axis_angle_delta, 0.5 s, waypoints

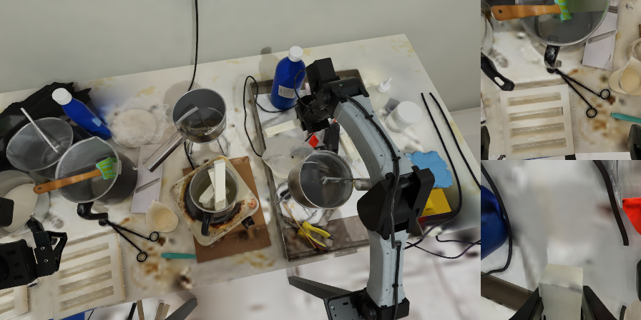R 535 -267 95, 29 6 -96, -94 -16 -29, 26. L 278 354 310, 46 -1 -89, -1 -100 1, 98. Camera 180 4 794, 35 -8 -93, -20 -98 1

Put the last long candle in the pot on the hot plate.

right position: -2.4 5.4 11.9; rotation: -0.53 -0.67 0.52 24.2; gripper: 0.0
left rotation: 0.68 0.21 0.70 0.1; gripper: 9.8
